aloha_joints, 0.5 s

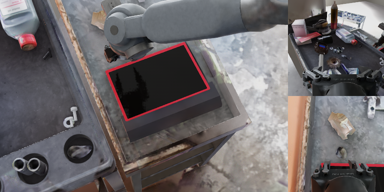R joints -159 -81 85 79 149 -20 46, 533 0 -119, 26 4 -96, 24 -97 3, 50. L joints 143 -53 -112 -121 -53 35 52, 291 455 174, 73 -33 -59, -38 -92 5, 102. Camera 79 25 865, 31 -6 -95, -18 -98 0
[2.501, -0.932, -1.957, -2.119, -0.929, 0.604, 0.915, 1.00, -2.782, -1.406, 1.489, 1.373, 2.596, -0.347, 0.796, 0.50]

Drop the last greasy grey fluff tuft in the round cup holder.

[2.501, -0.932, -1.957, -2.119, -0.929, 0.604, 0.915, 1.00, -2.809, -1.418, 1.489, 1.325, 2.606, -0.334, 0.798, 0.50]
